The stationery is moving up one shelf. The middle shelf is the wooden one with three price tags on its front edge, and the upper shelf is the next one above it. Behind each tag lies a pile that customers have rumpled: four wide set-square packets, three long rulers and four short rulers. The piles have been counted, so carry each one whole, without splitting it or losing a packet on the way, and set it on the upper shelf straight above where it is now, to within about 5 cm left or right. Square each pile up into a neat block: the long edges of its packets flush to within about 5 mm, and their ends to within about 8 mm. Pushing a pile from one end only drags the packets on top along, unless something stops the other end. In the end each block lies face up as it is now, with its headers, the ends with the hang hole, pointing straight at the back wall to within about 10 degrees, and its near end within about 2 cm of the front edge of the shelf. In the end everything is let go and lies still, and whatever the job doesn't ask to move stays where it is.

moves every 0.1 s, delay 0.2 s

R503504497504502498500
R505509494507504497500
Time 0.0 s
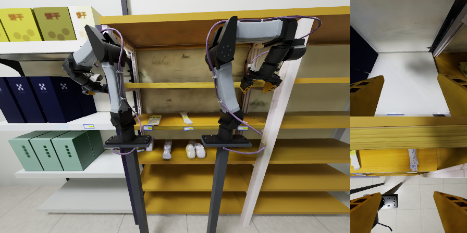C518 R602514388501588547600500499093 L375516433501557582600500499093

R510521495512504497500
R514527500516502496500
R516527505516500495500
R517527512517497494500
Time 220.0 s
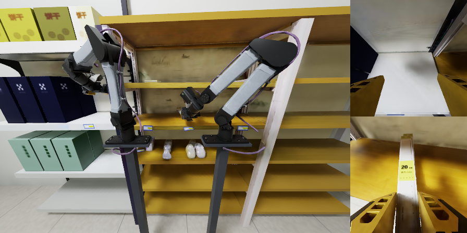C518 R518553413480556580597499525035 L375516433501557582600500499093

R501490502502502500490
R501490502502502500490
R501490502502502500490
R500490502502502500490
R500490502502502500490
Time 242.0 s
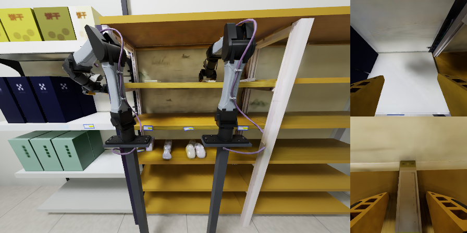C518 R560497465500565576600500499066 L375516433501557582600500499093

R501498460503500500500
R501501464
R501500463503500500500
R501500466504500500500
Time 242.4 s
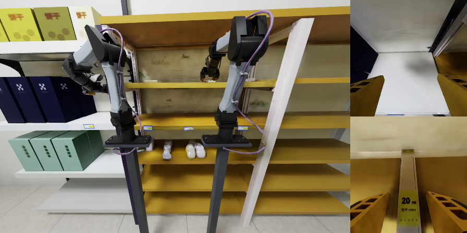C518 R560496452500562578600500499066 L375516433501557582600500499093

R502504467
R502502477
R502507487503500500500
R501514494504500500500
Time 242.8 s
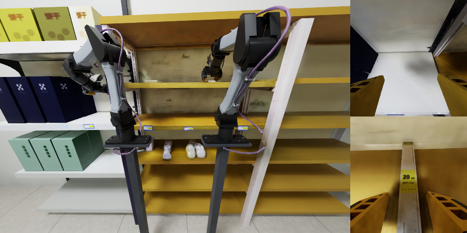C518 R560496443500560580600500499066 L375516433501557582600500499093

R501516496505500500500
R502511499505500500500
R502512499
R502513499
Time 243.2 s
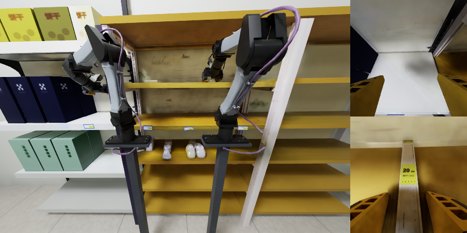C518 R560498441501555583600500499066 L375516433501557582600500499093

R502513499
R502507498
R502501497
R501501497
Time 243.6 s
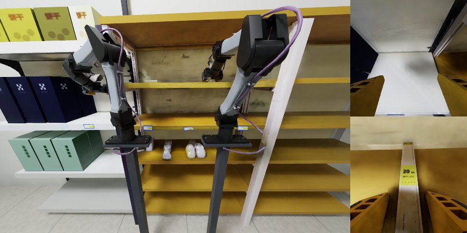C518 R560498442501554584600500499066 L375516433501557582600500499093

R502501497
R501501497
R502501497
R502501498
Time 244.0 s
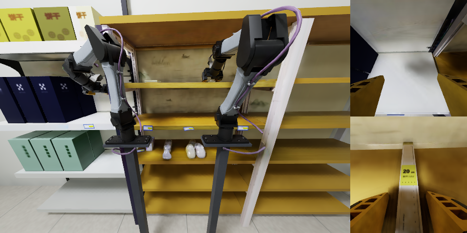C518 R560498441501555584600500499066 L375516433501557582600500499093

R502501497
R502501498
R502501497
R502501497
R501501498
R501501498
R502501497
R502501497
R502507498
R502511498
R502513498
R501515497
R501518497
R502512497
R502506497497500500500
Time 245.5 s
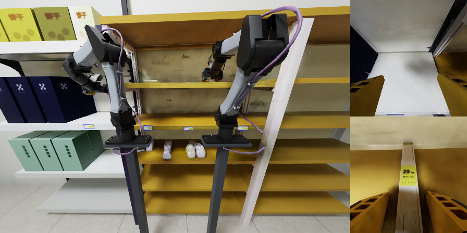C518 R560498442501553585600500499066 L375516433501557582600500499093

R502507497497500500500
R502507497497500500500
R502507497496500500500
R502507497496500500500
R502507497497500500500
R502507497497500500500
R502507497497500500500
R501507497497500500500
R501507497497500500500
R501507497497500500500
R501507497497500500500
R501507497497500500500
R501507497497500500500
R501503498498500500460
R500500500500500500460
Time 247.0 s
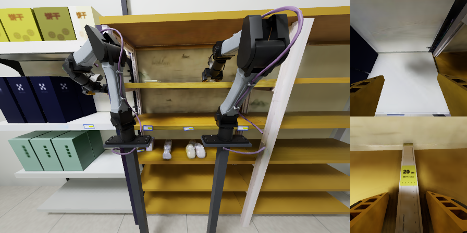C518 R560498442501553585600500499066 L375516433501557582600500499093

R500500500500500500460
R500500500500500500466
R501500500500500500466
R501500500500500500466
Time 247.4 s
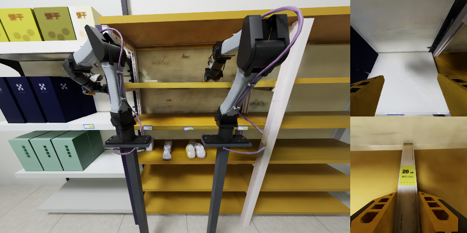C518 R560498442500553585600500499034 L375516433501557582600500499093

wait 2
R500495498
R500491497502500500490
R500487495503500500490
R500483494505500500490
R500484494505500500490
R500484495505500500490
R500485497505500500490
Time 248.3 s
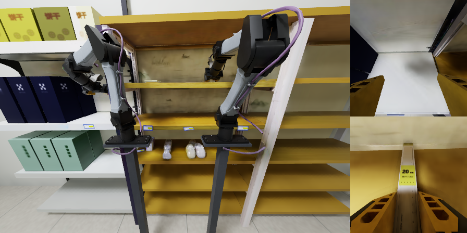C518 R560498441500553585600500499034 L375516433501557582600500499093

R500485498505500500490
R500485498505500500490
R500485498505500500490
R500485498505500500490
R500485498505500500490
R500485499505500499490
R500486501505500499490
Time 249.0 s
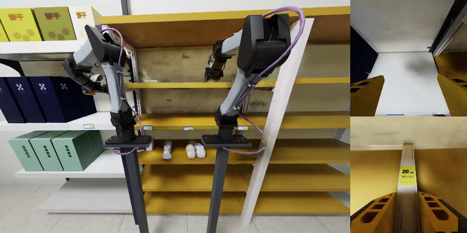C518 R560497440500553585600500499034 L375516433501557582600500499093

R500489502504500500490
R501492502504500500490
R501492502504500500490
R500491502504500500490
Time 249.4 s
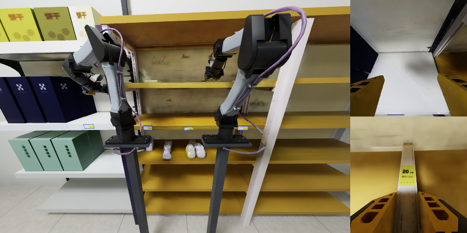C518 R560496439500552585600500499034 L375516433501557582600500499093

R500492503504500500490
R500492503503500500490
R500492503503500500490
R500492503503500500490
R500492503503500499490
R500493503503500499490
R500494503503500500490
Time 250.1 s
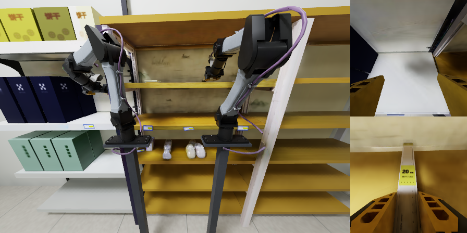C518 R560495439500552586600500499034 L375516433501557582600500499093

R501495503
R501495503503500500490
R500495503
R500495503503500500490
R500495503503500500490
R500495503
R500495503503500500490
R500495503
R500495503
R500495503
R495484496504500499490
R490474488505500499490
R480469481505500500490
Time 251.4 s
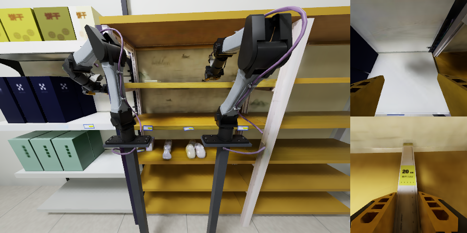C518 R559493439500550587600500500034 L375516433501557582600500499093

R472472476504501500490
R475485477
R476502481496506500490
R476512485494508500490
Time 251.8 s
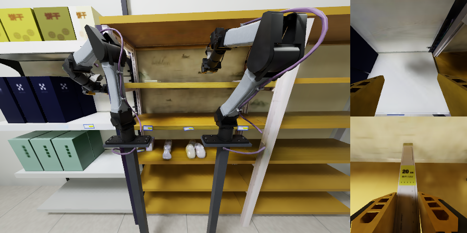C518 R548482434494541591600500507034 L375516433501557582600500499093

R472517486494508499490
R485515491495510498490
R487513493496511498490
R483513494497511497490
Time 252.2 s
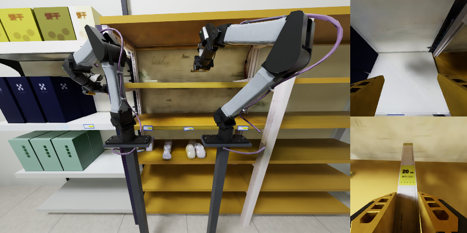C518 R535483429492542590600501508034 L375516433501557582600500499093

R473512491497509497490
R483511493498509497490
R487515494497510496490
R487520494496509496490
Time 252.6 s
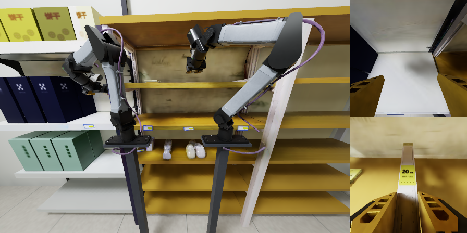C518 R523486427493544589600502507034 L375516433501557582600500499093

R486518493496507495490
R493525495494507494490
R502528497494507493490
R507524498495506493490
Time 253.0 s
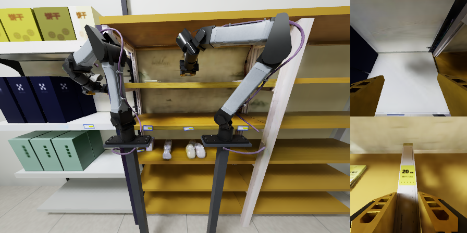C518 R517490425495547588600502504034 L375516433501557582600500499093

R506526497494505492490
R505531497493504491490
R505534496492503490490
R505534496492503489490
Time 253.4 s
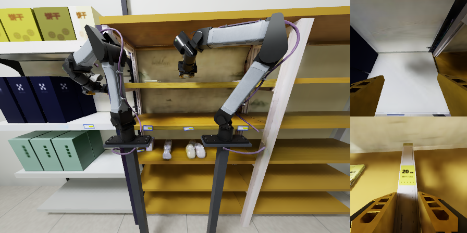C518 R516491426496548587600505502034 L375516433501557582600500499093

R506529496493502490490
R506526495494502490490
R507524495494501490490
R508516494496501492490
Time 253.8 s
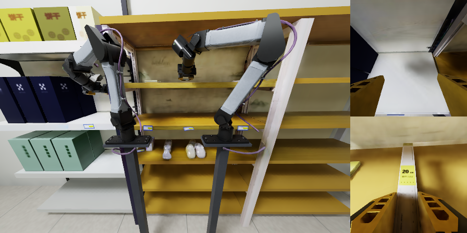C518 R516494426498550586600504500034 L375516433501557582600500499093

R509511493497501494490
R509511494497501494490
R509511494497501494490
R509512494497501493490
R508512494497501493490
R508513494497501493490
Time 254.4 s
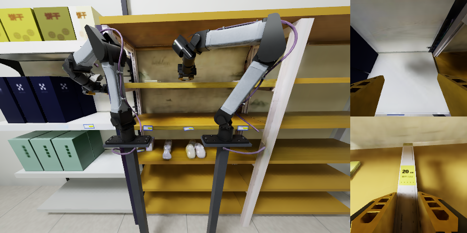C518 R516494426498550586600504500034 L375516433501557582600500499093

R508513494497501493490
R509512494497501493490
R509512494497501493490
R509513494497501493490
R508513494497501493490
R508513495496501493490
R508513495496501493490
R508513495496501493490
R507518495496501491490
R506521496495501490490
R505523497495501490490
R505522497495502490490
R505522498495501491490
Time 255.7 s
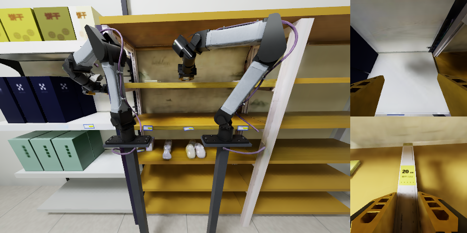C518 R516495425498551586600503501034 L375516433501557582600500499093

R505519498496501491490
R507512496497501494490
R508505496499501496490
R508505496499501496490
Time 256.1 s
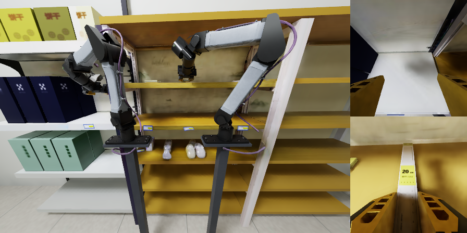C518 R516496425498552586600502501034 L375516433501557582600500499093

R508505496499501496490
R507506496498501495490
R507507496498501495490
R506507497498501495490
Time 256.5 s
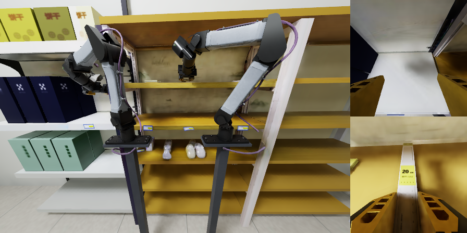C518 R517496425498552586600502501034 L375516433501557582600500499093

R505506497499501496490
R505506498499501496490
R505506498499501496490
R505506498499501496490
R505506498499501496490
R505506498499501496490
R505506498499501496490
R504505498499501497490
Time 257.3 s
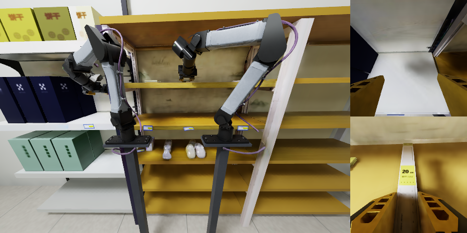C518 R517496425499552585600501501034 L375516433501557582600500499093

R503503499
R502502499
R502502499
R502502499
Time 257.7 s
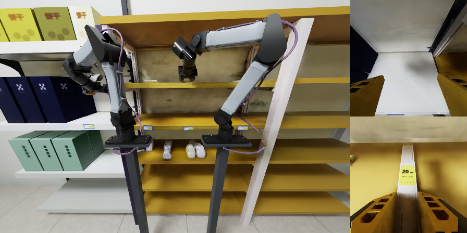C518 R518497424500552585600500500034 L375516433501557582600500499093

R502502499
R502502499
R502502499
R501502499
R501502499
R501502500
hold
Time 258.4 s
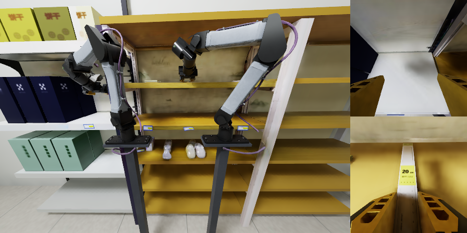C518 R518497424501552585600499500034 L375516433501557582600500499093

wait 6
R500499500500500500540
R500496499500500500540
R500495499500500500540
R499493500500500501522
R498481498503500501516
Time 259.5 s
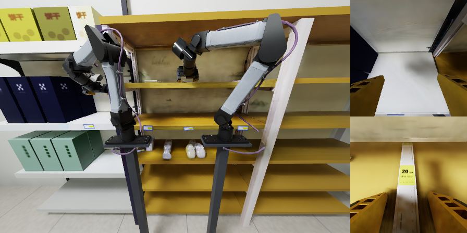C518 R519497424502553585600498500077 L375516433501557582600500499093

R498471495506499501506
R497457489508499502500
R498448485508500502500
R497451479506498502500
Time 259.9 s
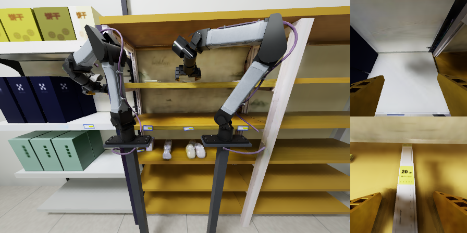C518 R518493422501551586600497501092 L375516433501557582600500499093

R497462477503496501500
R493486475499490499500
R489500474497485499500
R487505473497481500500
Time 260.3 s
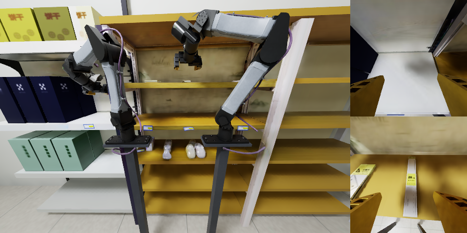C518 R515480413491547588599500510092 L375516433501557582600500499093

R486506470497477502500
R484507469497475502500
R480505469498474502500
R476506468498473503500
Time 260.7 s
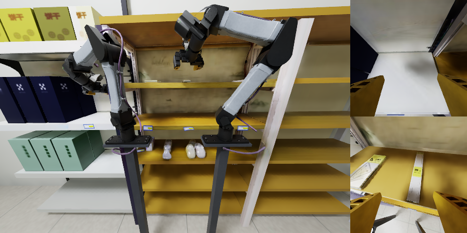C518 R515482405476549584596500527092 L375516433501557582600500499093

R474507468498472503500
R475511471498475501500
R476510476498478501500
R477509480499482500500
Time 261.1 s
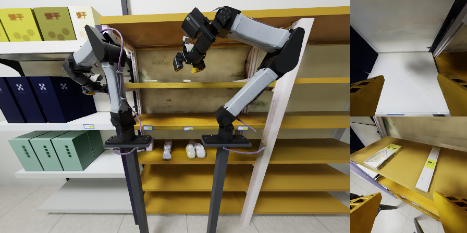C518 R512487396457552574587501550092 L375516433501557582600500499093

R478506483499485501500
R481501487499488503500
R483499489499490503500
R485498490499491503500
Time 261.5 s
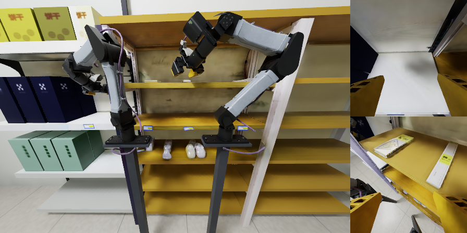C518 R508492391450555567579498561092 L375516433501557582600500499093

R485499490500491503500
R485501490500491503500
R486501490500491503500
R486499490499492503500
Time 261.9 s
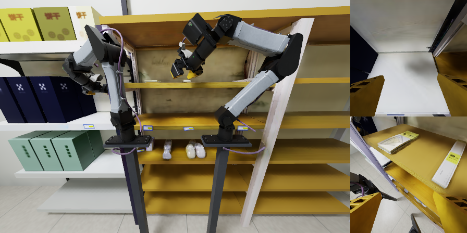C518 R507495390448557564576496565092 L375516433501557582600500499093

R486496491499493504500
R487494493499494504500
R487494494500495504500
R488494495500495504500
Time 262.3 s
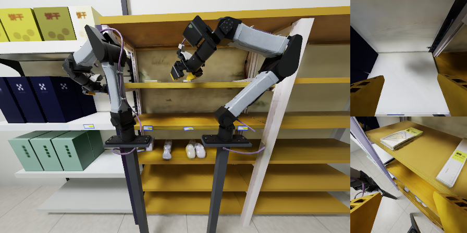C518 R507496389447557562574496567092 L375516433501557582600500499093

R488494495500495504500
R488493495500496504500
R489493496500496505500
R489493496500496505500
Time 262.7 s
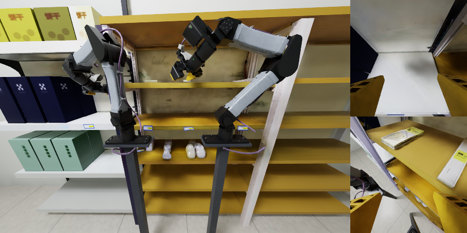C518 R507496388446557562573496568092 L375516433501557582600500499093

R489493496500496505500
R489492496500496505500
R489492496500496505500
R490493496499497504500
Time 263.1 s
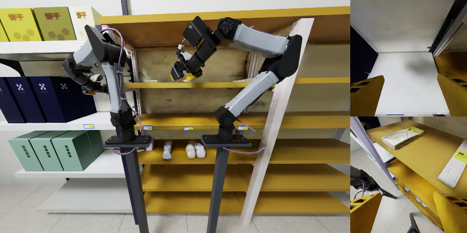C518 R506496388445557561573496568092 L375516433501557582600500499093

R493495497499498503500
R494496498
R495495498
R495495498
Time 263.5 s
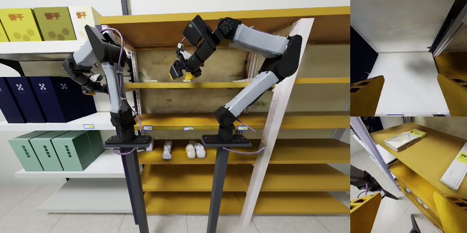C518 R505495388444556560572498569092 L375516433501557582600500499093

R496495498
R496495498
R496495498
R496495498
R496495498
R496495499
R497495499
R498495500
R499496500
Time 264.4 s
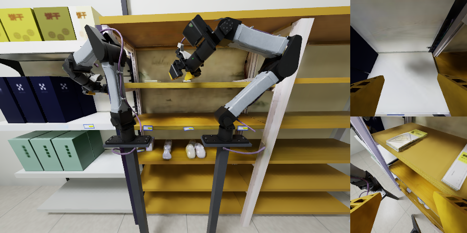C518 R505495387443556560572499570092 L375516433501557582600500499093

R499496500
R499496500
R499496500
R499496500
R499496500
R499496500
R499496500
R500496500
R500496500
R500497500
R500498500
R500498500
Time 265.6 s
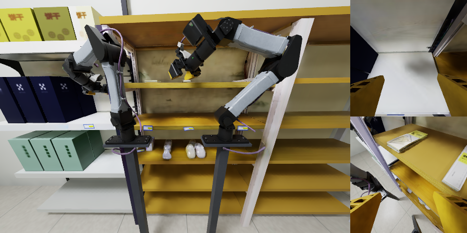C518 R504494387442555560571500570092 L375516433501557582600500499093

hold
R500498500
hold
hold
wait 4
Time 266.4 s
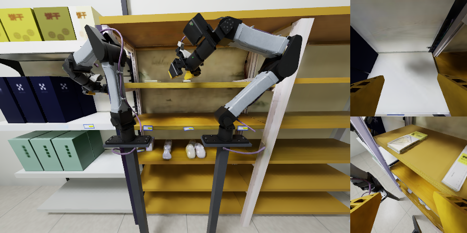C518 R504494387442555560571500570092 L375516433501557582600500499093

hold
hold
hold
hold
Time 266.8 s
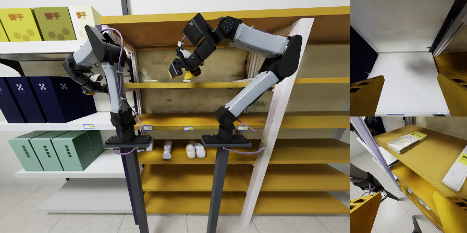C518 R504494387442555560571500570092 L375516433501557582600500499093

hold
hold
hold
hold
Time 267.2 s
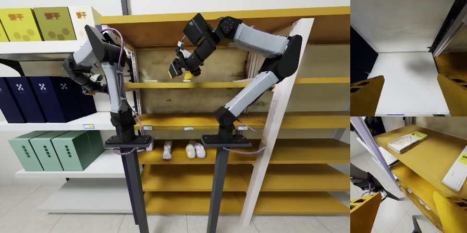C518 R504494387442555560571500570092 L375516433501557582600500499093

hold
